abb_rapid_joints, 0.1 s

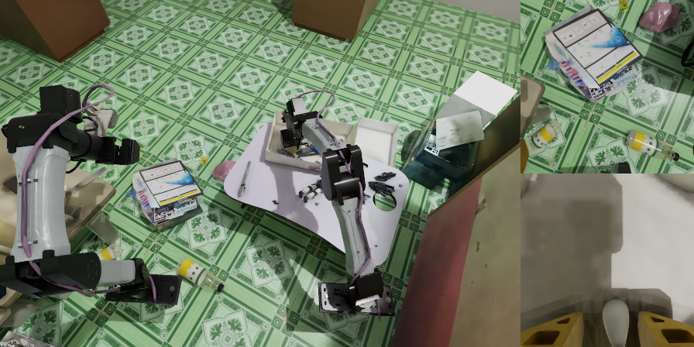R joints 18 148 126 -45 0 0, 561 -127 15, 38 13 -91, 31 -95 -1, 31. L joints 12 77 97 -83 6 11, 274 351 310, 45 -2 -89, -2 -100 1, 94. Camera -127 -47 896, 52 3 -85, 5 -100 -1
T_ROB_R: MoveAbsJ [18.1,147.7,126.4,-44.6,-0.5,0.2], vmax, fine, tool0;
T_ROB_R: g_MoveTo 30.9;
T_ROB_L: MoveAbsJ [12.3,77.0,96.6,-83.5,6.2,11.5], vmax, fine, tool0;
T_ROB_L: g_MoveTo 94.4;

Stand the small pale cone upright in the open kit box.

T_ROB_R: MoveAbsJ [18.1,140.1,123.6,-47.3,-0.3,0.0], vmax, fine, tool0;
T_ROB_R: g_MoveTo 31.7;
